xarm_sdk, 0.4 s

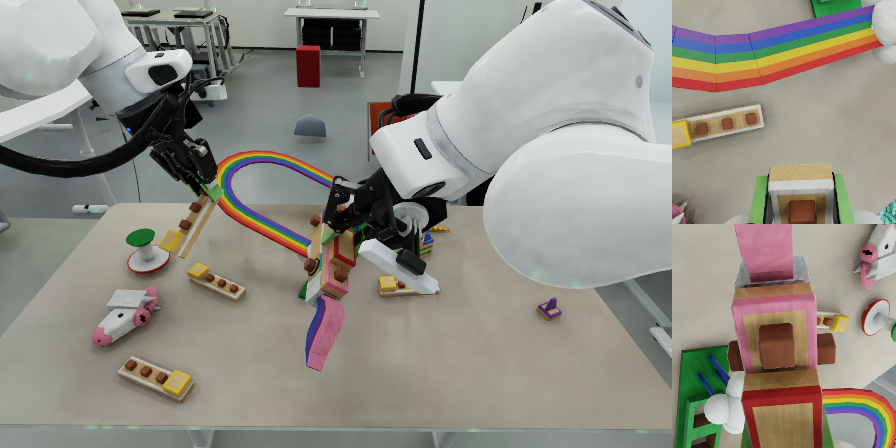R 299 -12 270, 24 56 -80, 0 82 57, 32. L 425 202 261, 7 -36 -93, -53 -80 27, 31. Camera -69 1 584, 79 -2 -61, -1 -100 2
right.set_servo_cartesian([298.7, -11.7, 269.6, 144.4, 11.0, 172.0])
right.set_gripper_position(330)
left.set_servo_cartesian([424.6, 202.2, 260.9, 163.9, -14.4, -29.6])
left.set_gripper_position(325)

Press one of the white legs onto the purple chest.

right.set_servo_cartesian([298.7, -12.6, 269.9, 144.5, 11.0, 172.1])
right.set_gripper_position(8)
left.set_servo_cartesian([424.1, 123.0, 294.3, 168.3, -30.6, -61.1])
left.set_gripper_position(0)
